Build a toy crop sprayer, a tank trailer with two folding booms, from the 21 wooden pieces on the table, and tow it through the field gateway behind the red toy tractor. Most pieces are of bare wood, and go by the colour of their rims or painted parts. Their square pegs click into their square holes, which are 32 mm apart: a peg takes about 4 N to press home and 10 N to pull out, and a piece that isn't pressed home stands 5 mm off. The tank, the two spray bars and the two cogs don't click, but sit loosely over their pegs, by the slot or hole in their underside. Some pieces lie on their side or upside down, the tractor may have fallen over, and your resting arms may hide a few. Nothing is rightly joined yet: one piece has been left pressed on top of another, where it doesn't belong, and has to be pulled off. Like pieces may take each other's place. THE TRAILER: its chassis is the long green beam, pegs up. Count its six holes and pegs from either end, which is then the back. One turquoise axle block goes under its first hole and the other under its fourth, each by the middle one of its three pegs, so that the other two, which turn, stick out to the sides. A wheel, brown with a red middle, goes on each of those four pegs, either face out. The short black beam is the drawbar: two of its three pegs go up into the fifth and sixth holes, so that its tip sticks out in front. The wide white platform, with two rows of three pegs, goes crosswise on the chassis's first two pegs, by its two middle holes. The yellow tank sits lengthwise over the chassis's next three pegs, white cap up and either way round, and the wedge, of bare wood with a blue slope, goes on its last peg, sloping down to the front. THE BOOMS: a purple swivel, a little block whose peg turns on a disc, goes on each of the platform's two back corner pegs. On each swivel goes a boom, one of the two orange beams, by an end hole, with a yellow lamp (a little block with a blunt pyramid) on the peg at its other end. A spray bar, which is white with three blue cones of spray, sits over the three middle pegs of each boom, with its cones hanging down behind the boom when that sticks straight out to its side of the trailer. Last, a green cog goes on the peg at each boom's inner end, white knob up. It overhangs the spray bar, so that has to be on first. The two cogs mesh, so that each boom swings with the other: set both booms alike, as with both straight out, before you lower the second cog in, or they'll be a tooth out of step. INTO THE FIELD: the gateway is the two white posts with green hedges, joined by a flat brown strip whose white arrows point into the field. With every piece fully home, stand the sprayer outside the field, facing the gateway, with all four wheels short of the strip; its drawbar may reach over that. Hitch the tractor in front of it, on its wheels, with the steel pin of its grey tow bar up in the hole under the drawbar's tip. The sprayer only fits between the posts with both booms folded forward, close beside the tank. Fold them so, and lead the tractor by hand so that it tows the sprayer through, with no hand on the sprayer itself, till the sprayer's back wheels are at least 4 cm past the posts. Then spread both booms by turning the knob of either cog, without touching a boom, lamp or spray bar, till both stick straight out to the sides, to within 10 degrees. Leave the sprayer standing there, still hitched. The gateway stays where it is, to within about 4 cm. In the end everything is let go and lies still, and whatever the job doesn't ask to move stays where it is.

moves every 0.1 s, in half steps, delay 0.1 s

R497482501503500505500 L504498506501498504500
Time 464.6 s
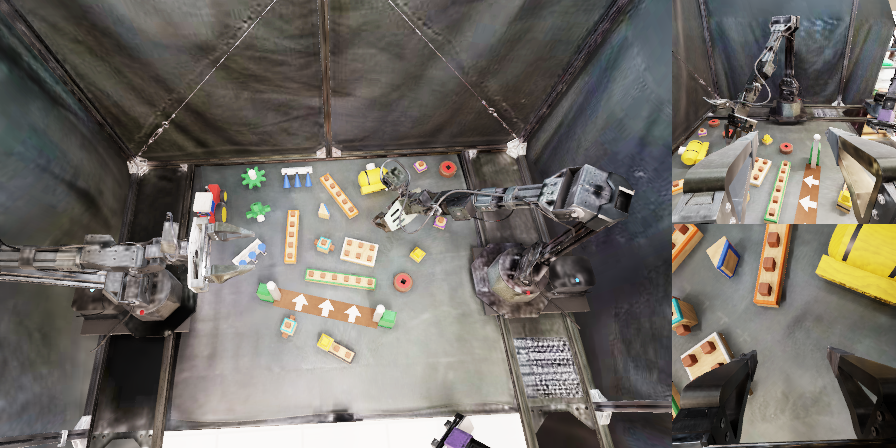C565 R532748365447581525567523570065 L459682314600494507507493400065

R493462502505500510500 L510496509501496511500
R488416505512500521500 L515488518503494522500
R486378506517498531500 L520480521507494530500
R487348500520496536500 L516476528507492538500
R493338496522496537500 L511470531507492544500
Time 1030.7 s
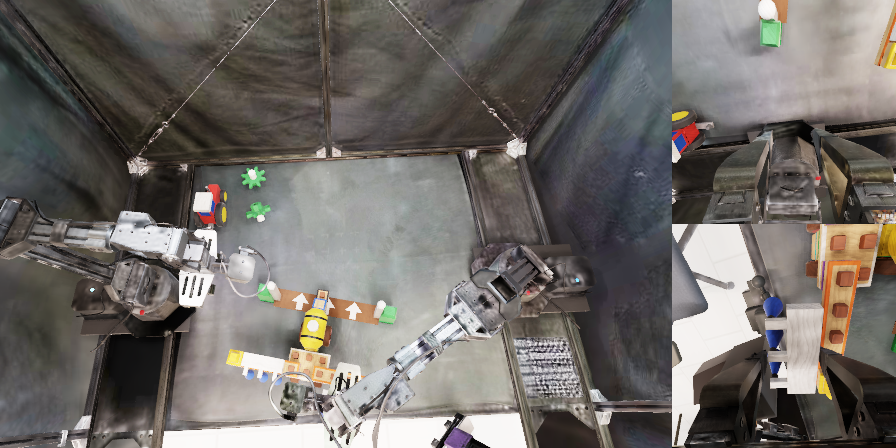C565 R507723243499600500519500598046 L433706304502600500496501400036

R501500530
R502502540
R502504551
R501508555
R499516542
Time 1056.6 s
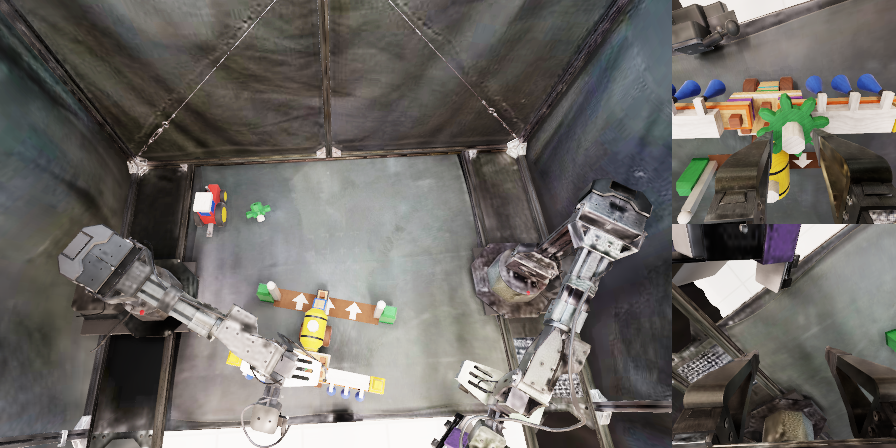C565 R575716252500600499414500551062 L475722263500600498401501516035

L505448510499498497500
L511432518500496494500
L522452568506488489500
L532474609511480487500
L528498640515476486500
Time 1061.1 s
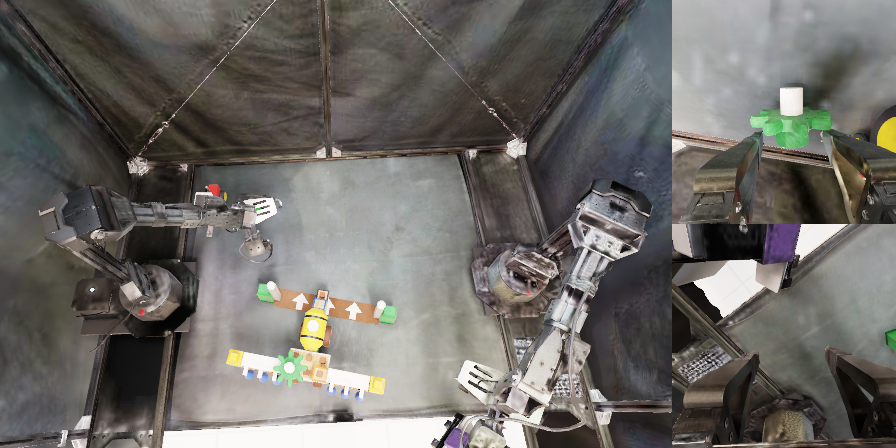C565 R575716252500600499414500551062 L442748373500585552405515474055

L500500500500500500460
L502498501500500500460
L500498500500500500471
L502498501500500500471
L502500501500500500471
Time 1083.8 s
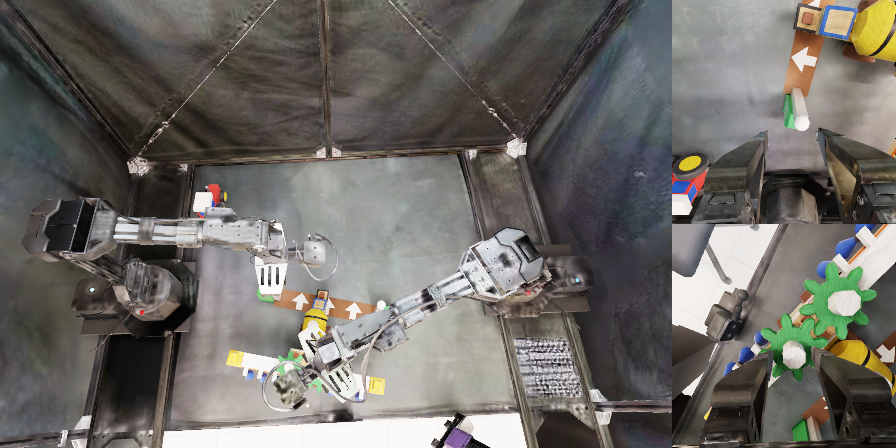C565 R494723260480597484443502582035 L466716312501600501508501400045

R533426494499498502500
R571430468502490501500
R607446442503484497500
R634468430504478493500 L507498485
R645484436505476491500 L514496471500504500500
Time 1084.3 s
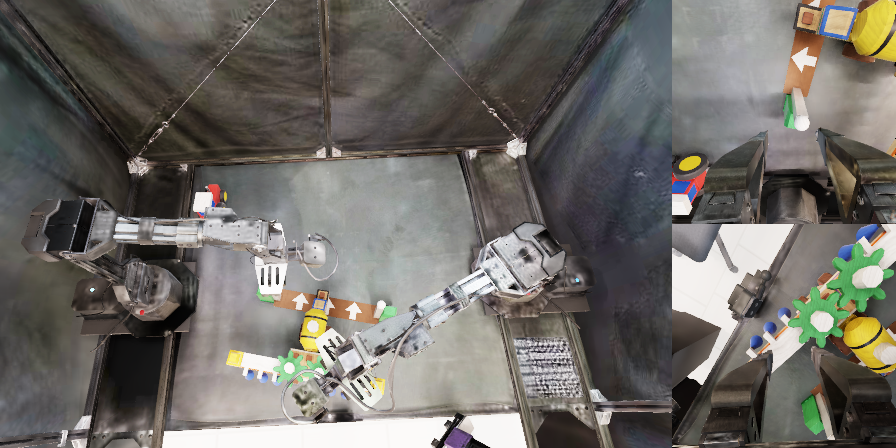C565 R507714256484598486438502579035 L466716312501600501508501400045

R647492455507478492500 L529490438500510500500
R646494465507480492500 L540486410501516498500
R650500479509480492500 L543482381499518497500
R649504487509480492500 L542480364499520497500
R649508500511478493500 L532482355500520500500
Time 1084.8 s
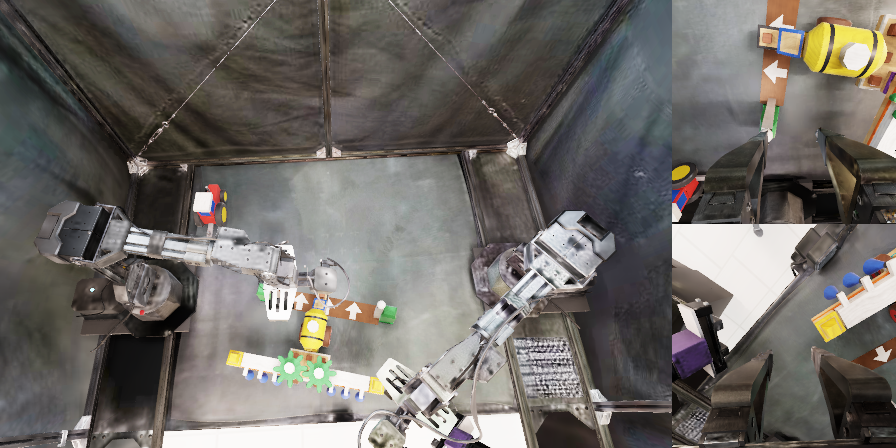C565 R539713247494599490426502567035 L472714297502600501501501400045

R649512508511478493500 L523482352500520500500
R641516520513478494500 L509484362499518497500
R632518528512478495500 L503486375499516497500
R598518530510484495500 L497490405500512500500
R570516525508490496500 L495490431501508498500
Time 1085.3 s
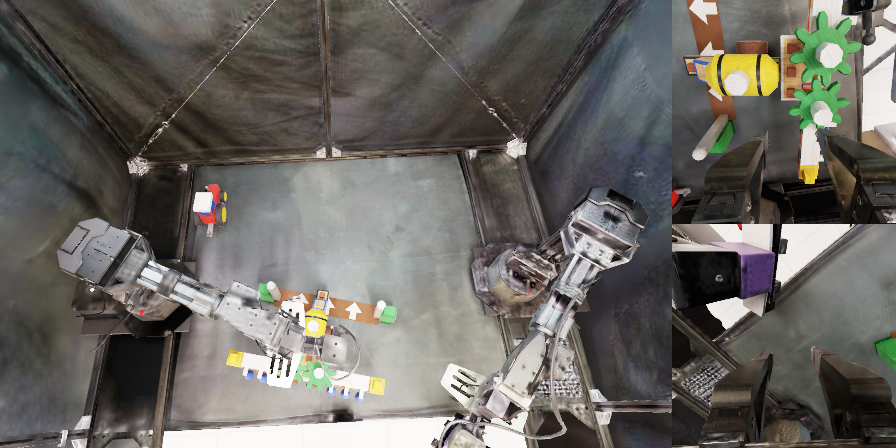C565 R569715250499600497416501554035 L476712268501600500488500401045

R534512517505496497500 L497492463
R514508509 L500492481
R505506504 L500492494
R503506503 L501494496
R503504503 L500494494
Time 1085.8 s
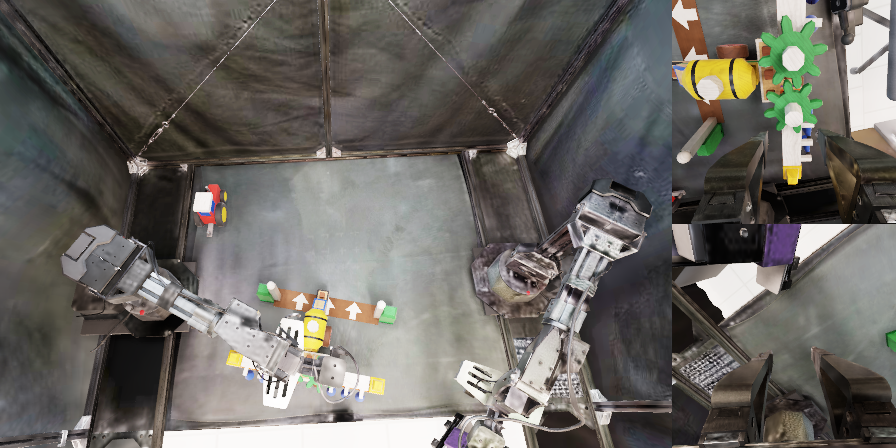C565 R575716252501600499414501552035 L475711262501600500486501401045

R504504501 L501494496
R504504501 L499494496
L497498495
hold
hold
hold
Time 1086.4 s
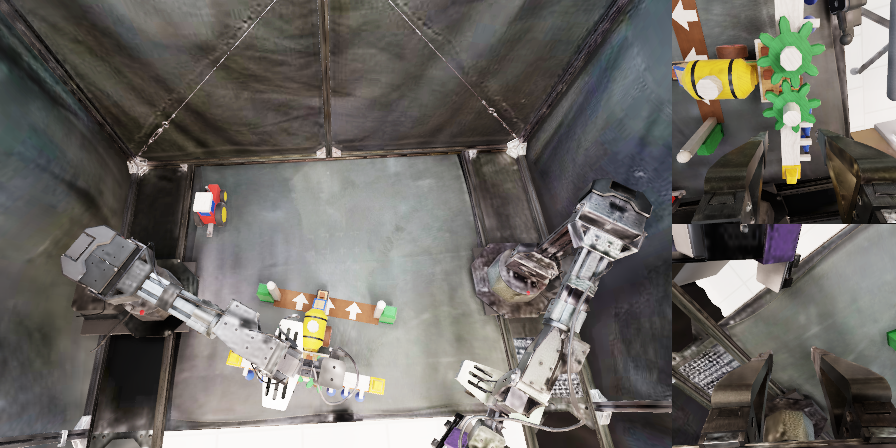C565 R575716252501600499414501552035 L475711261502600501485501401045

hold
L499510497
L499522497
L497542501
L495562503
L495558503
L494550504
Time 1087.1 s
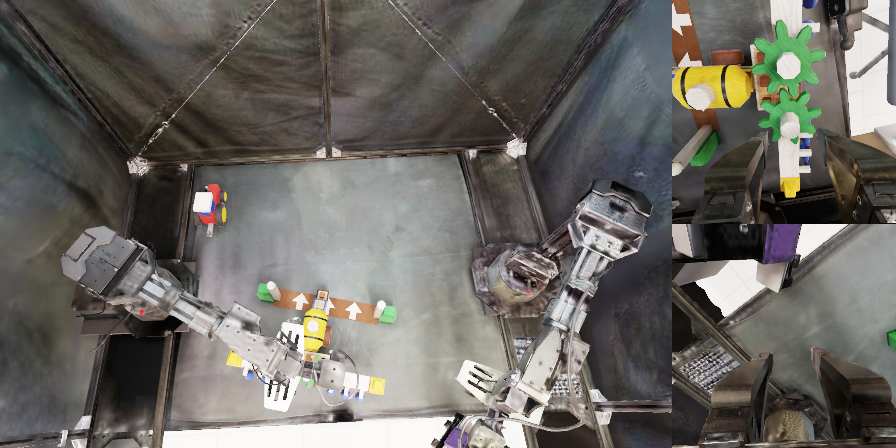C565 R575716252501600499414501552035 L476717260504600500485500401045

L494532504
L496520507
L494514504
L494512504
L494512504
L494512504
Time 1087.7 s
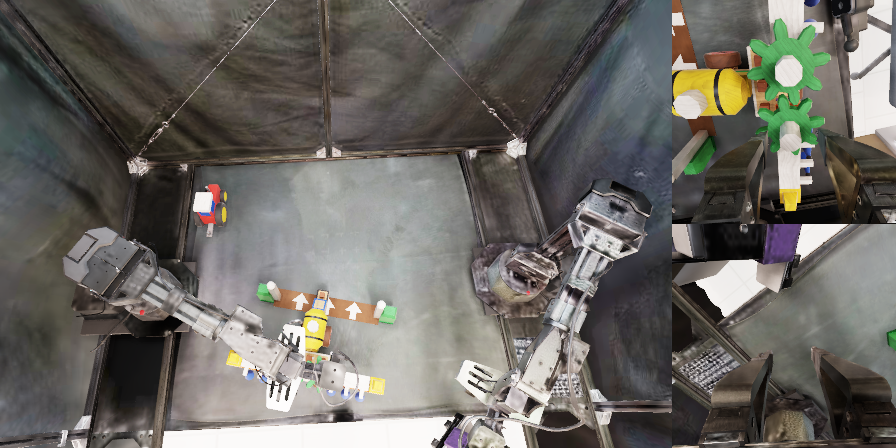C565 R575716252501600499414501552035 L476720260504600500485500401045

L494510504
L494506504
L499502502
hold
hold
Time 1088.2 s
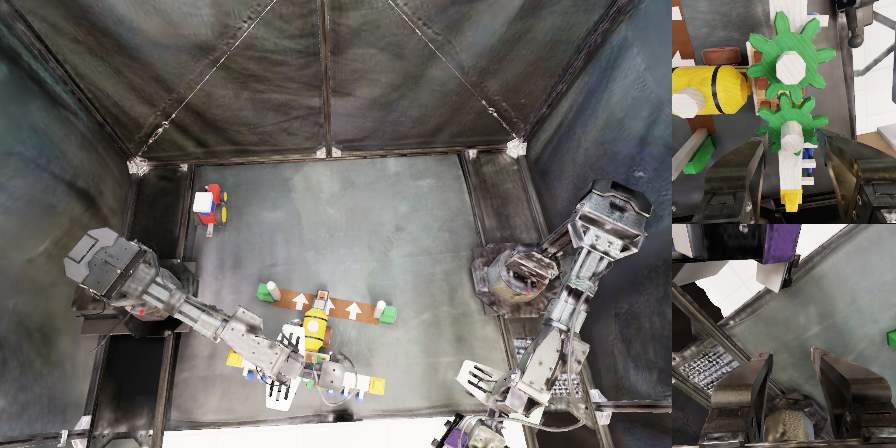C565 R575716252501600499414501552035 L475722261502600500485501401045

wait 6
L500500500500500500460
L502500501500500500460
L502500501500500500468
L500500500500500500481
L502500501500500500481
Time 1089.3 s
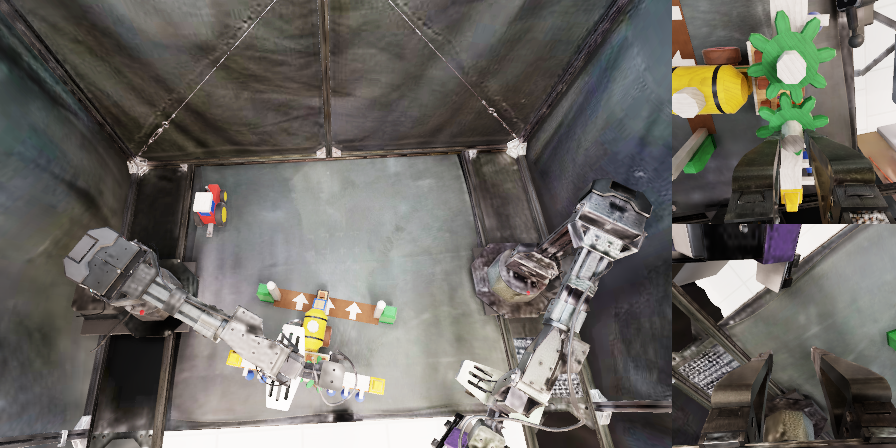C565 R575716252501600499414501552035 L475722261502600501485501401019

L500500500500500500481
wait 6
L500498500500514500490
L500498500500528500490
L500498500498544499490
L500500500498554499490
L500498500500558500490
L498500499500558500490
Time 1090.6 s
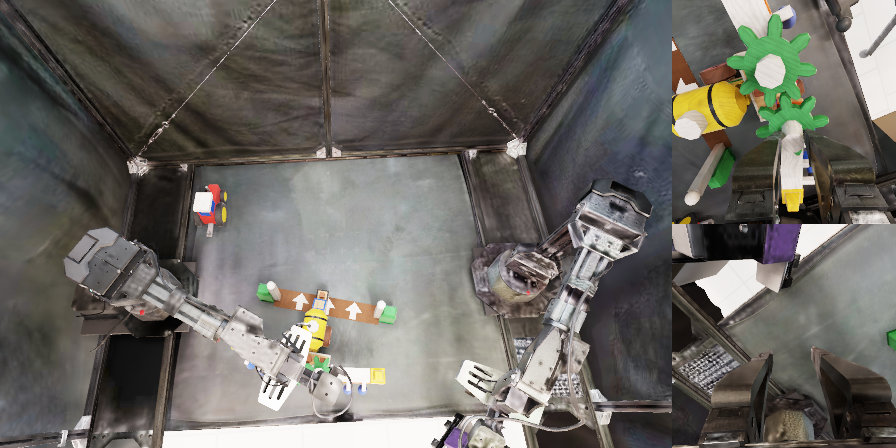C565 R575716252501600499414501552035 L475722261502600500458501409019

L498498499500558500490
L500498500498558499490
L497498501498558499490
L497500501500558500490
L497500503500556500490
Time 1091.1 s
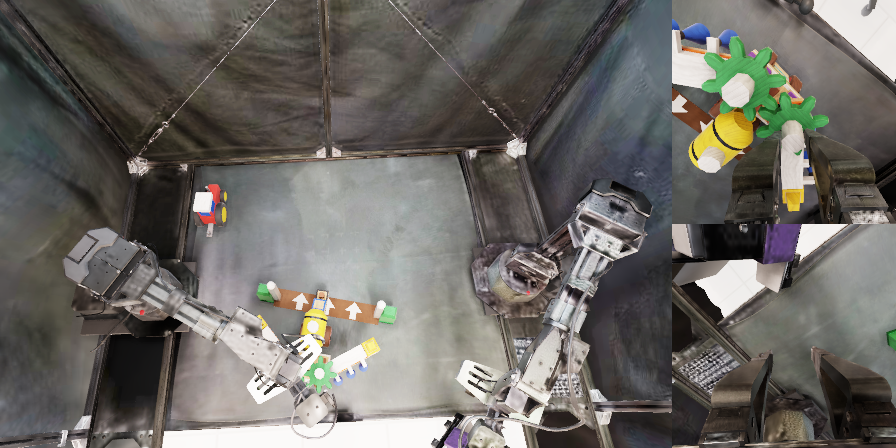C565 R575716252501600499414501552035 L475722261501600499421500438019

L495500503500558500490
L496498501498558499490
L496498501498558499490
L495498503498550499490
L495498503500542500490
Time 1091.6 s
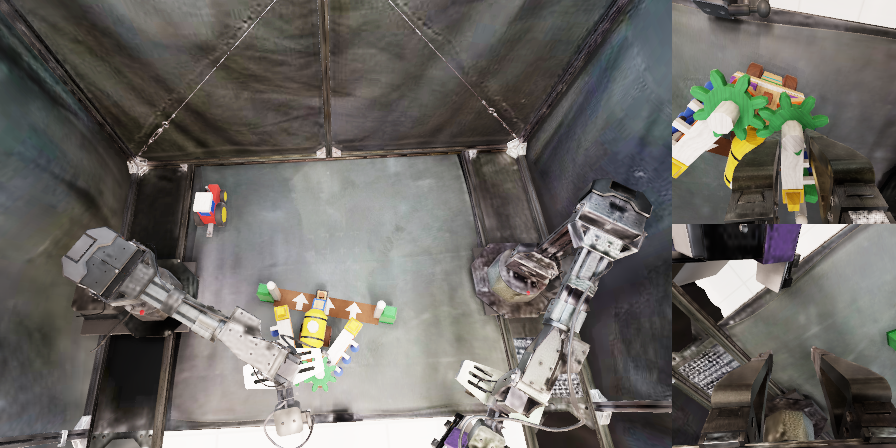C565 R575716252501600499414501552035 L475722262500600498402500479019

L496498501498532499490
L495498503500526500490
L493500502500514500490
L496500501
L495498503
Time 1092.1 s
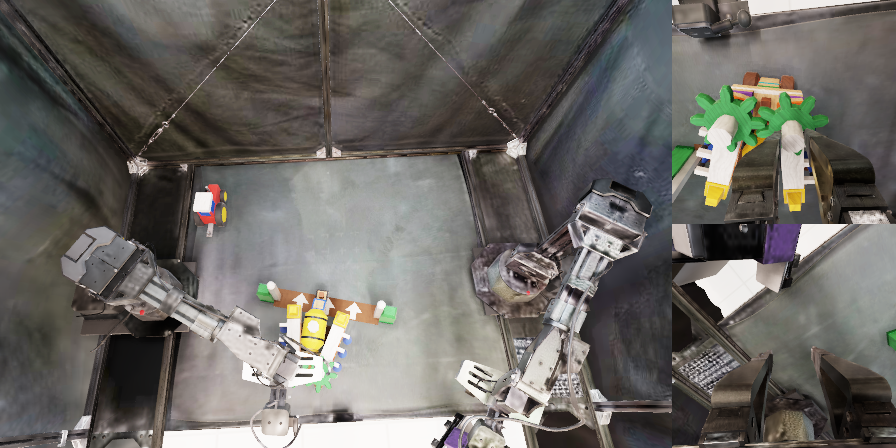C565 R575716252501600499414501552035 L475722262500600499400500499019

L495500503
L493500502
L493498502
L496498501
L496500499
L496498499
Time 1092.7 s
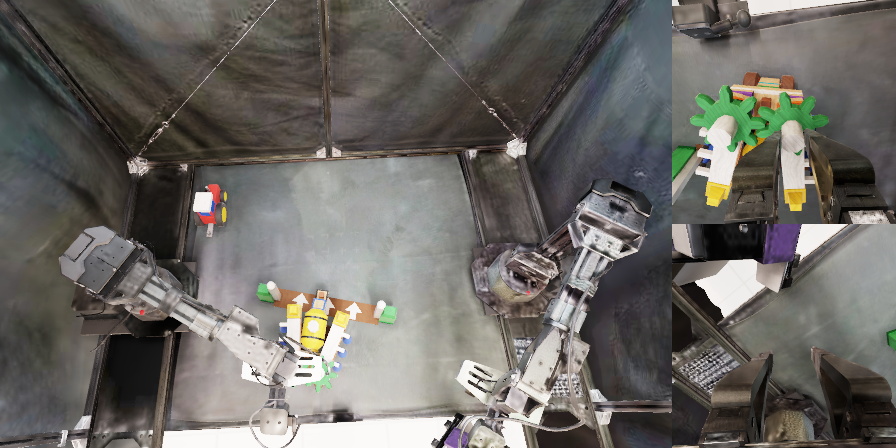C565 R575716252501600499414501552035 L475722262501600498400501500019

hold
L498498499500500500523
L498500499500500500523
L498500499500500500519
hold
L501496498
hold
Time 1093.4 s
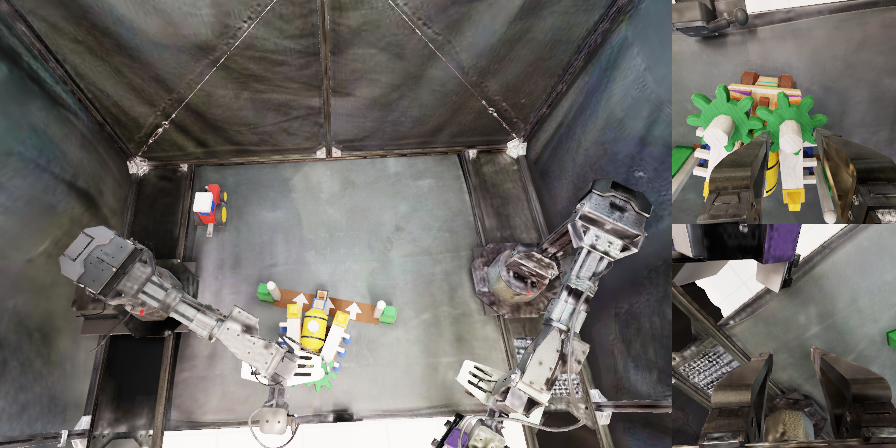C565 R575716252501600499414501552035 L474722263500600499400500500041

hold
L500484500
L503472499
L505442497
L508416496
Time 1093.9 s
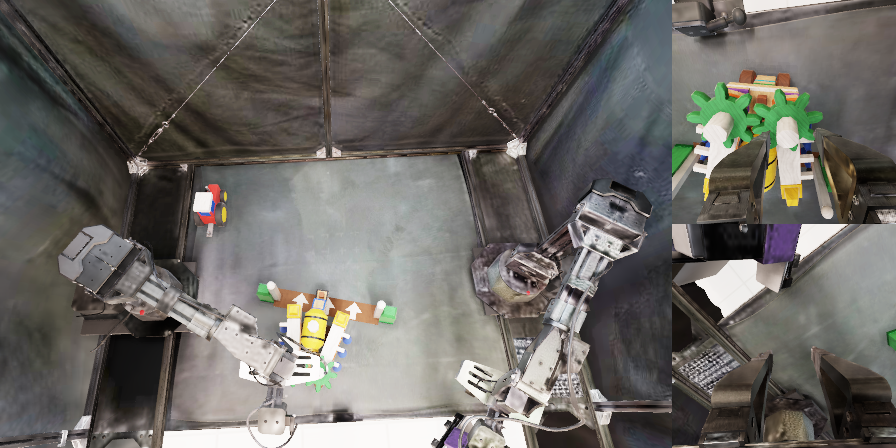C565 R575716252501600499414501552035 L474720263500600499400500500041

L487422540499474496500
L465440583501448496500
L445474619503426497500
L433502636505418497500
L432518633504416495500
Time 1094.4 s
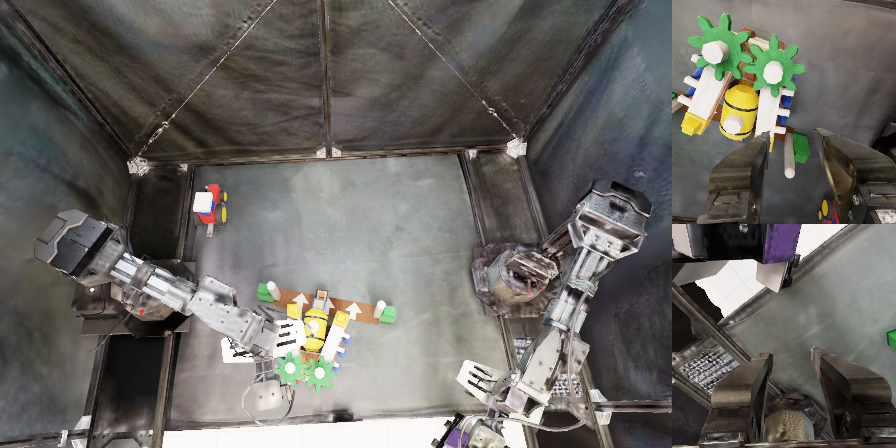C565 R575716252501600499414501552035 L466707275502600500405502469041

L431520627502416492500
L435520622501416492500
L440520619501416490500
L441522611501414490500
L440524607501414490500
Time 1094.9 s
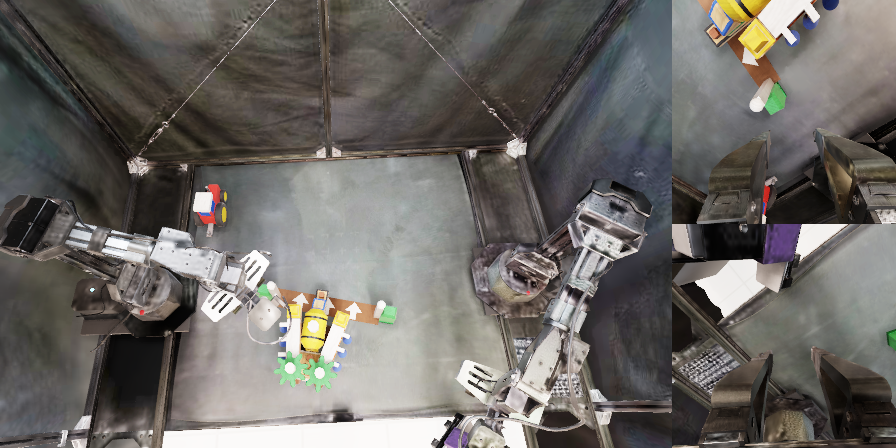C565 R575716252501600499414501552035 L451710301508600503443508418041

L442526601501416490500
L448524601501416490500
L453522598501416490500
L454522597501416490500
L451522593501414490500
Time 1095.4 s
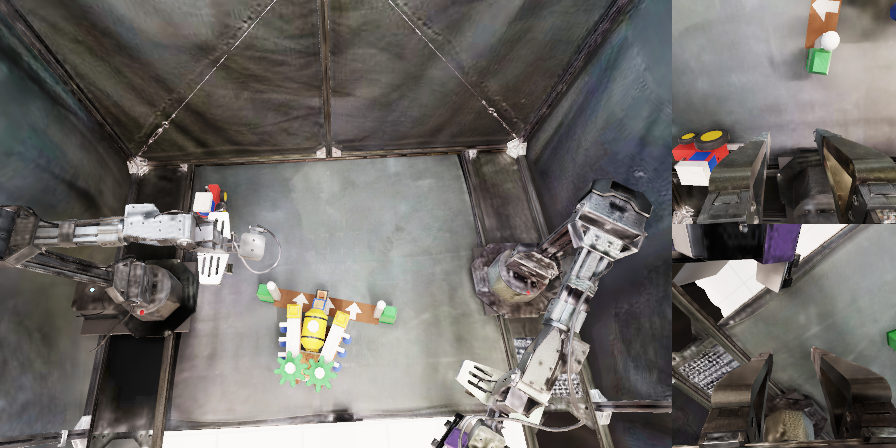C565 R575716252501600499414501552035 L439713321515598510505510401041

L446522588501416492500
L446522588501416492500
L449520586501416492500
L452520590500414494500
L453520592499414496500
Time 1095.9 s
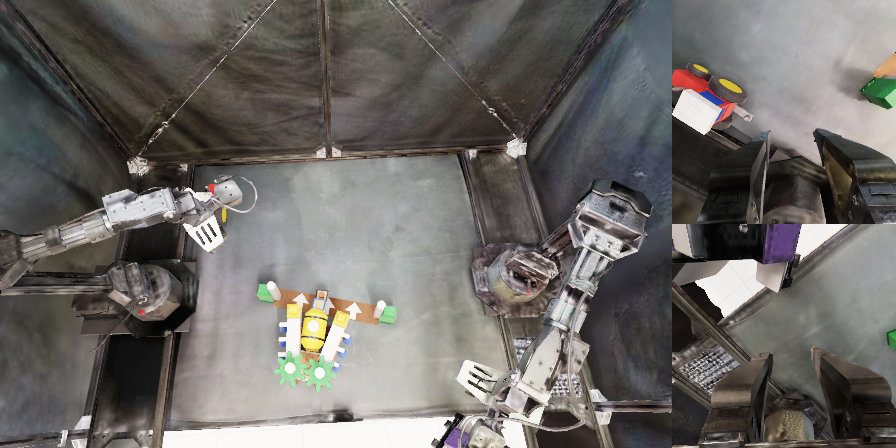C565 R575716252501600499414501552035 L429715340515597520565506424041

L449522593499414497500
L446522594499414497500
L444520587499420497500
L444516583501426496500
L458510566501446498500
